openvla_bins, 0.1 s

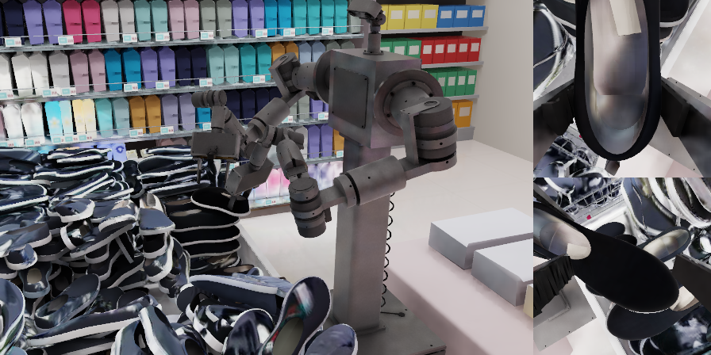R -190 11 1897, -8 99 -14, -98 -6 17, 90. L -99 85 1848, -35 73 58, 64 -26 72, 55. Camera 1068, 0 -94 -34

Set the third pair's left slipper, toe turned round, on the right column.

130 127 128 128 119 125 238 126 128 129 128 138 131 39
